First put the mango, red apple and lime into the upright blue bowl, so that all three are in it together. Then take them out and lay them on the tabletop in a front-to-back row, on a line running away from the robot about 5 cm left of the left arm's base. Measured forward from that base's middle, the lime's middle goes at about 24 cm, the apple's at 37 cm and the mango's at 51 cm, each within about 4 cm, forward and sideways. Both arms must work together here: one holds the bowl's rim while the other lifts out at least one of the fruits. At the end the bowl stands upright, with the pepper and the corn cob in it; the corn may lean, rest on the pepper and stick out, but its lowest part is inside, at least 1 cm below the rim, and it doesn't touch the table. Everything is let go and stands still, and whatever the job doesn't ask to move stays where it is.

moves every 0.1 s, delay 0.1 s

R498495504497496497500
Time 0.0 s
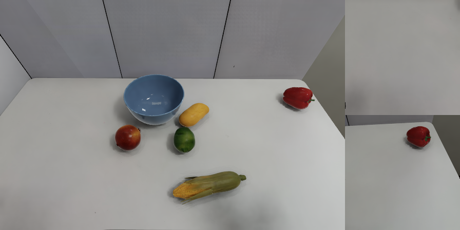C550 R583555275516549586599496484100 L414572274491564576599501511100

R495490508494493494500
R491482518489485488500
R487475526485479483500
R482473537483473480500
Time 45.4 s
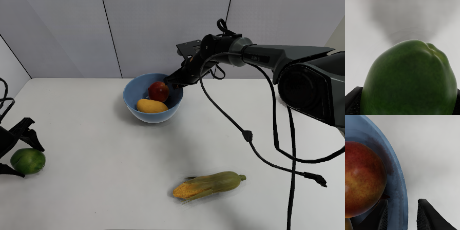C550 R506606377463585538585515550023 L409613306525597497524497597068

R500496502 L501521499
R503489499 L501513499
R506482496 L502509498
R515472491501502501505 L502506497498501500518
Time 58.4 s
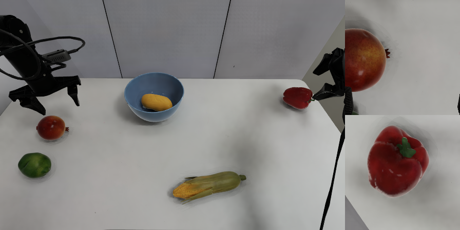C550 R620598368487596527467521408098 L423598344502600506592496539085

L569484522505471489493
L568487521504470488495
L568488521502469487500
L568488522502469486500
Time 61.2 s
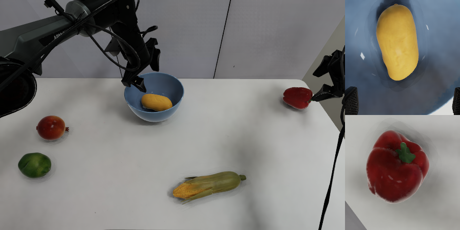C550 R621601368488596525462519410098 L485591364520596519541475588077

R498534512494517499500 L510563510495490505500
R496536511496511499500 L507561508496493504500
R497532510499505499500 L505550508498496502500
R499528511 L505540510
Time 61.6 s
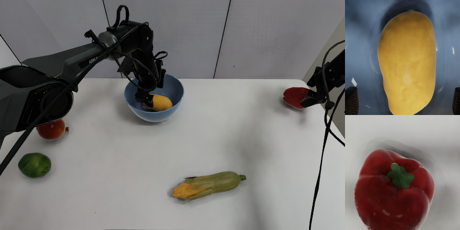C550 R621613370493598519446512417098 L487610365512598514534483593077

R499519510 L505528508
R498513508 L504519507
R498506506 L503511505
R498502506 L503507504
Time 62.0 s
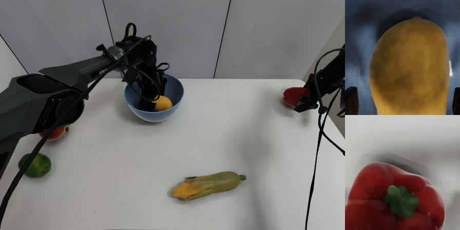C550 R621620372493598518445512418098 L488619367511598514533483593077

R498500504502499499460 L502505503
R498500504502499499460 L502505503
R498500504501499499471 L502505502501500500461
R497500502501499500482 L502505502501500500461
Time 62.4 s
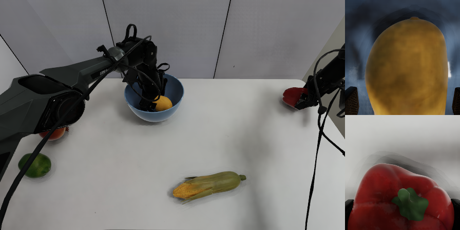C550 R621620372494598520445513418074 L488619367512598514533483593077

R497500501500499500483 L501504502500500500477
R498500501500499500483 L501504501500500500482
L500504500500500500483
L500504498499500500483
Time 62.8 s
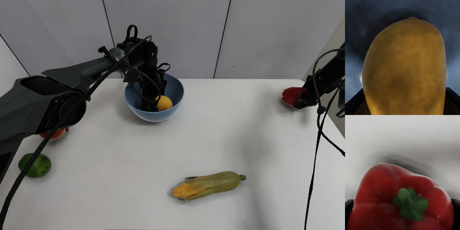C550 R621620373494598520445513417072 L489619368512598516533481593056

L499504498
L499503498
R500492500 L499503498
R500484500 L499503498
R491472499501498500490 L499494498
R483462498501495500490 L498485497
R463459498502488498490 L497468496502500499490
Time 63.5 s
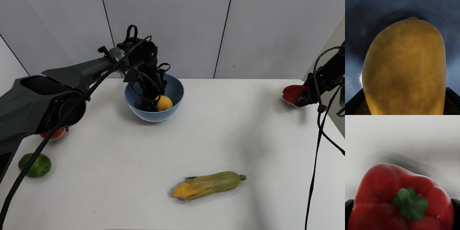C550 R620616373494598521446514417072 L489619368512598516533481593056

R446463496501481497490 L497451496505500498490
R435471495502473496490 L487431499507500497490
R432476495504468494490 L478420502507500497490
R435479496506465492490 L456428504505498499490
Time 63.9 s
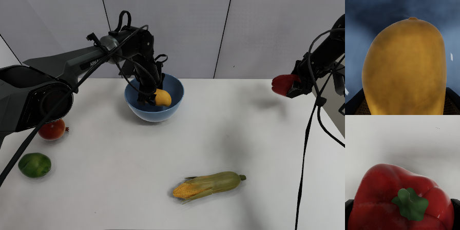C550 R602604373492597521467517407072 L487607367514597519532478592056

R439480498508463491490 L436441504502497501490
R441481499509462491490 L421463506499495502490
R441482499509461491490 L416478506498495503490
R441483499509461491490 L417491506497495502490
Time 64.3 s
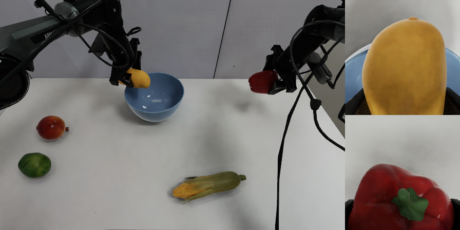C550 R580598372490596524510525404072 L467592369511597521528476593056

R440484499510461491490 L419499505497495502490
R440485498510461490490 L421506505497494502490
R440486498511461490490 L423510506497494502490
R439486499511462490490 L425515508497494501490
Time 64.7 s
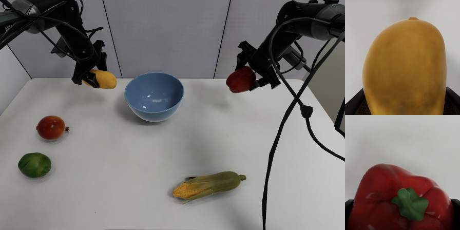C550 R559594371486595528553531421072 L440595371507598516522483596056

R439487499512462491490 L427521510497494500490
R439487499512462491490 L434526509496494500490
R438486500513462491490 L442525509497493499490
R437485501514462491490 L458516507499494499490
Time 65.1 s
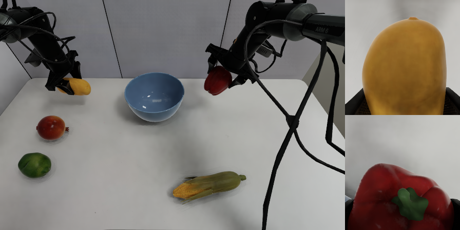C550 R538592370482593531584531456072 L415606372504599510513489599056

R436487502515463491490 L471509505500495499490
R435490502515464492490 L486499505
R434492502514465492490 L495492506
R431493501513468493490 L499489505
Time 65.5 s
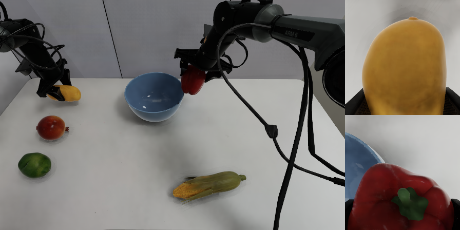C550 R519589369476591535596527495072 L406612373504600507507492599056

R428493501512470494490 L499489504
R433496499508476496490 L499489504
R440498497505481497490 L499489504
R458500497503488498490 L500491503
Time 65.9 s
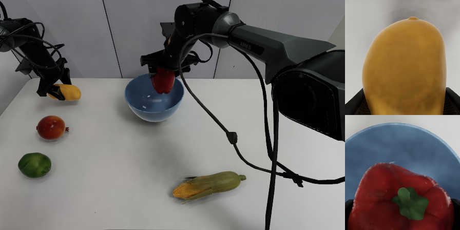C550 R494588369469588537593520532072 L406612373504600508507491599056

R471500498502493499490 L500493501
R486499500501497499490 L500495500
R496497502 L500496500
R501496502 L500497500
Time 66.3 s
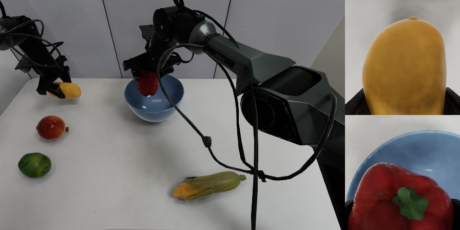C550 R481589368466588534589518543072 L406610374505599510508490599056

R501496502
R501496502
R501497502
R501497501
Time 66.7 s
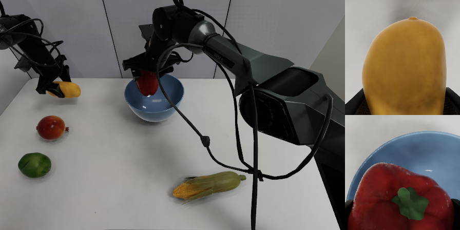C550 R481589368466588534589517543072 L406610374505599510508490599056

R501498501
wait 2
R500508501500500499490 L500509501500500498490
R500517501500499497490 L501517501500501496490
R500532501499498493490 L500524502500500496490
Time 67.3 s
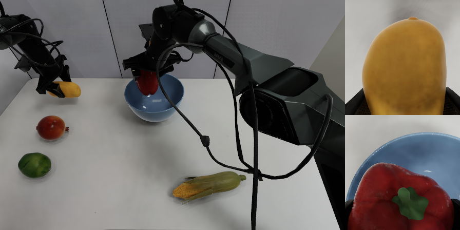C550 R482588368466588535589517543072 L406610374505599510508489599056

R498545501499496490490 L499532501
R497548500499496492490 L499530500
R497545498499497495490 L499525500
R497535499 L499516500
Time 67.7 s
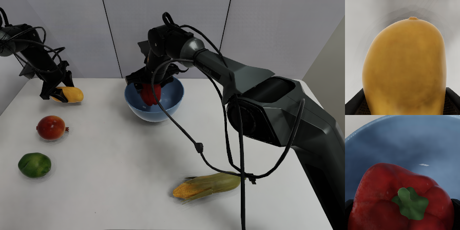C550 R482603369474591532589509545072 L407616374509599510508490599056

R497530501 L499512500
R497523501 L499509500500500500522
R497518500 L499509500499500500522
R498511500 L499509499499500500514
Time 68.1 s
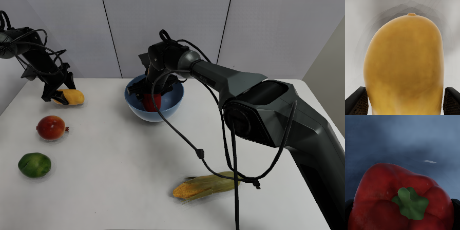C550 R482611369475591532589509546072 L407618375509599510508489599068

R498507499 L499508499
R499505499500500499514 L499506500
R499505499500500499514 L499505500
R498504499500500500510 L500503500
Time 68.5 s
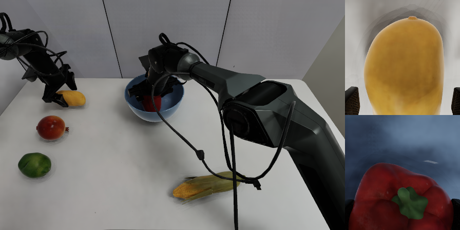C550 R482613369475591532589508546079 L407619374509599509508490599076

R498503498
R498502498
R498502499
R498501499 L499492499
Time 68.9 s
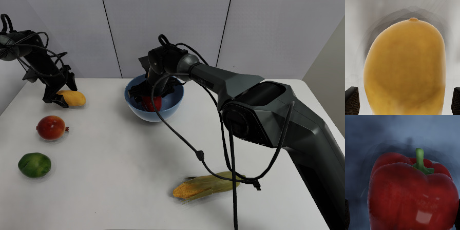C550 R482613369475591532588508546085 L406620374509599509508490599076

L499484498
L497469496501500500500
L496454496
R502493497 L495443495505500501514
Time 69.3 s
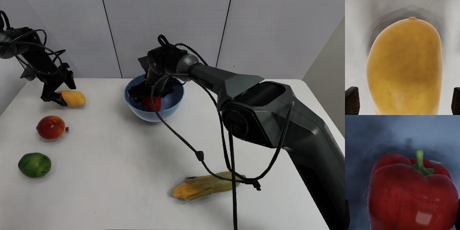C550 R482613369475591532588508546085 L406616374509599510508489599076

R505486494 L495439494508500501514
R509471490 L497451494507500501507
R510456488500499500500 L498465494504500501500
R518451475500494497500 L499482495
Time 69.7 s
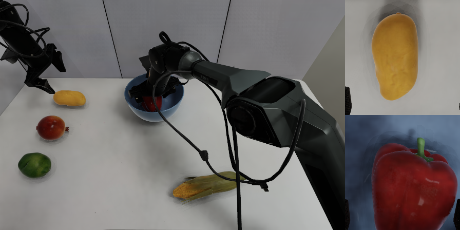C550 R483610366476592531588508546085 L404598374507598518507481598090

R526454460499489493500 L500492495
R532471446498479488500 L500496495
R535485441498472485500 L500496496
R536497439498466483494 L500496497
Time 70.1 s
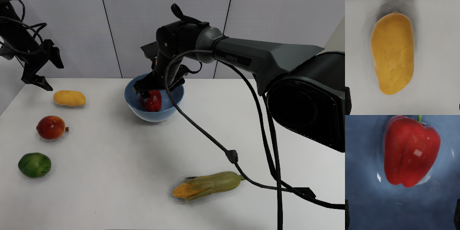C550 R491596354478593528581502558085 L404596374507598519507480598090

R536503439497464483494 L500496497
R535505440497463484495 L500496498
R535506441496463485500 L500496499
R535507441495462485500 L499497500
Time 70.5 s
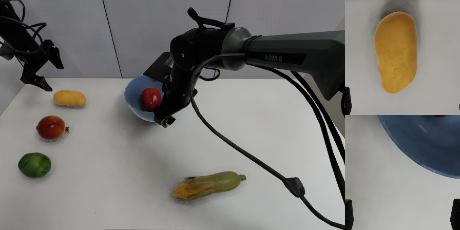C550 R503597333486598517552493585079 L404596373508598518508481598090

R535508441495462486500 L499498501
R536508439494462487500
R538508438493462488500
R537506442494469490500
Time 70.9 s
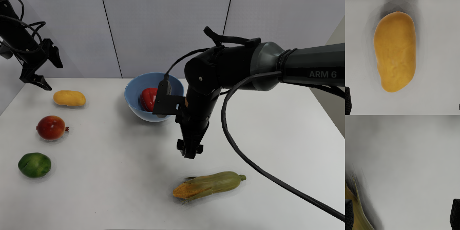C550 R513599313494600507511494599078 L404595373508598519508481598090

R534505446495475493500
R527502458497484495500
R520500469498490497500
R512499483499495498500
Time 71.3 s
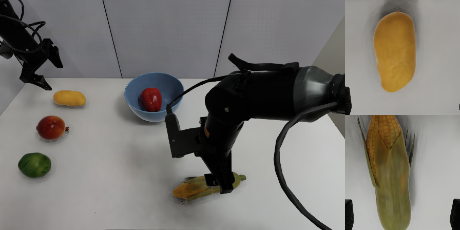C550 R523601296500600501485499599078 L404595373507598519508481598090

R507499493
R504499497
R504500498
R504500499
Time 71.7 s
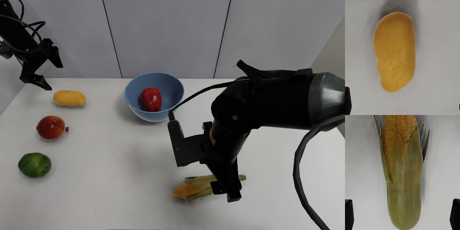C550 R524601294500600501482499598078 L404595373507598519508481598090

R503499499
R503499499
R502500499
R502500499
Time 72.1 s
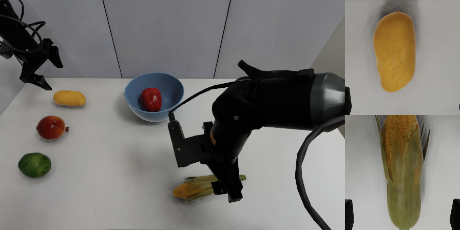C550 R525600294500600501482499598078 L404595373507598519508481598090

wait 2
R501508500
R501516501
R501529502500498501500
R499540503501497502500
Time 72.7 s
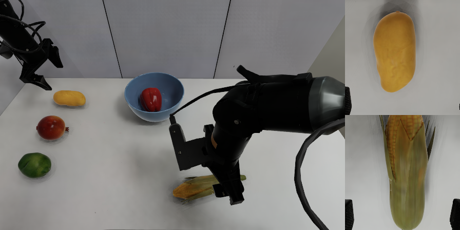C550 R526603293501600501481500598078 L404595373507598519508481598090

R499543504
R497541504
R497534504
R498529503
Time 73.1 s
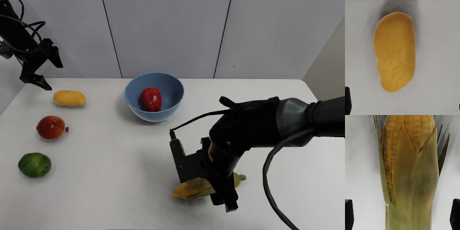C550 R526616293500600501478499598078 L404595373507598519508481598090

R499521503
R500516502
R500510502
R500507502
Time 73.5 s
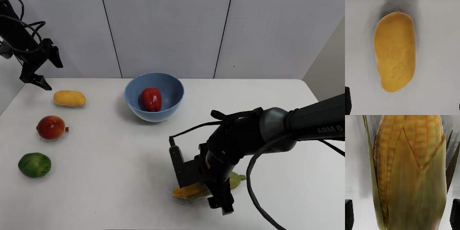C550 R525622293500600501477499597078 L404595373507598519508481598090

R500505502500501500460
R500504501499501500460
R500503501499502500466
R500503501500502500479
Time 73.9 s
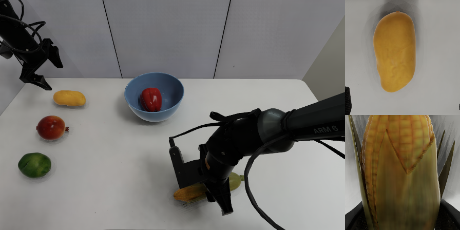C550 R525623293500600502477498597051 L404595373507598519508481598090

R500503501500502500480
R500503501500501500480
R500502501
R500494501
R500485501
R497470507
R492456513500501502490
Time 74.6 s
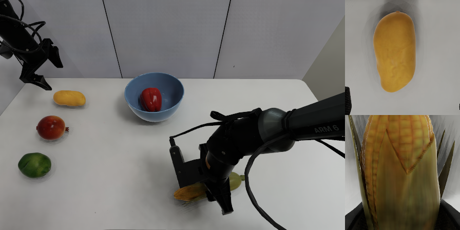C550 R526622294500600501478499597049 L404595373507598519508481598090

R481447529502501505490
R472445540503501508490
R465448550504500511490
R462452554505498513490
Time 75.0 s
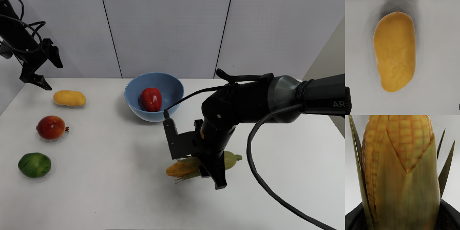C550 R519607305494600505480494598049 L404595373507598519508481598090

R461459556505497513490
R460463557505496513490
R459466558506495513490
R457468559507495513490
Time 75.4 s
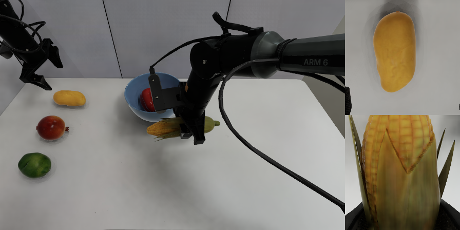C550 R506596326480597511480485597049 L404595373507598519508481598090

R457473559506495512490
R456476560506495511490
R463482549504496508490
R470486539503497505490
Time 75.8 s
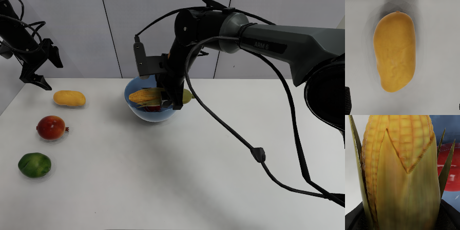C550 R494591345469594516479477595049 L404595373507598519508481598090

R479489523501498503490
R486489512
R492489503
R495488499
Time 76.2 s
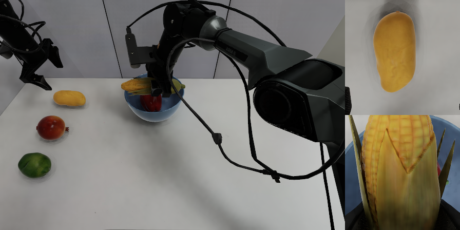C550 R486591357466592517477474594049 L404595373507598519508481598090

R497487497
R497486497
R497486497
R497487497
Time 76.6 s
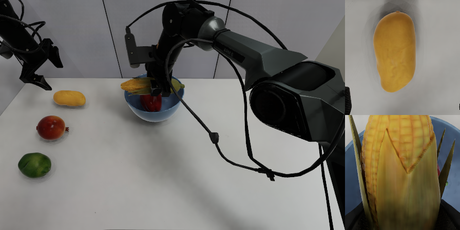C550 R486591358466592517477474594049 L404595373507598519508481598090

R497489497
R497490498
R498491499
R499494500
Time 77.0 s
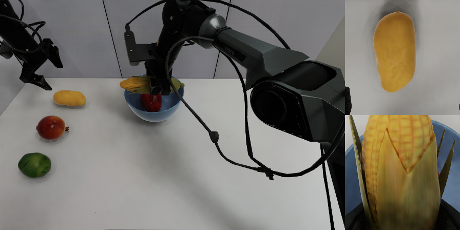C550 R485590357465592517477474594049 L404595373507598519508481598090

R500498500
hold
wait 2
R499508499500499500490
R498516499500498500490
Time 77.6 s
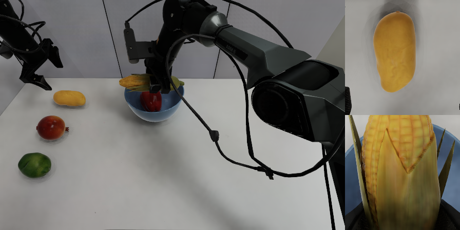C550 R485588357465592517478474594049 L404595373507598519508481598090

R497526500500497500490
R497532501500496500490
R498533502
R499533502
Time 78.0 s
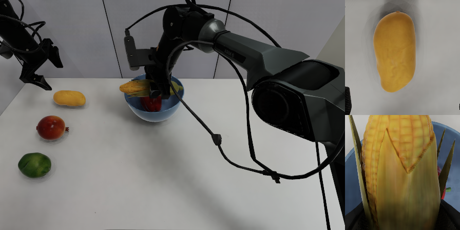C550 R485594357464592516475474593049 L404595373507598519508481598090

R499527502
R500521502
R501515502
R501512501
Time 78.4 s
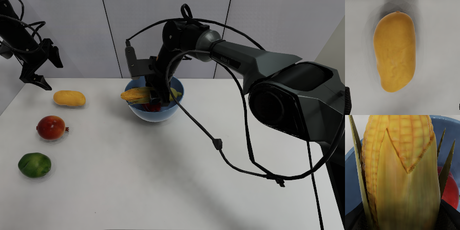C550 R484600356463592515474474593049 L404595373507598519508481598090

R501510501500500499514
R501509501500500499512
R501509501500500499508
R501509501
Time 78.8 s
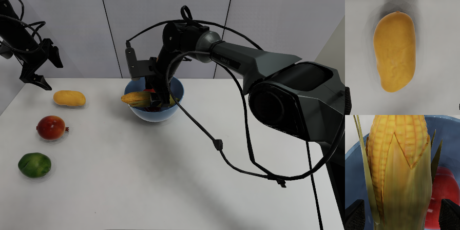C550 R484601357463592516474474593060 L404595373507598519508481598090

R501509501
R502507500
R504497499
R507488498
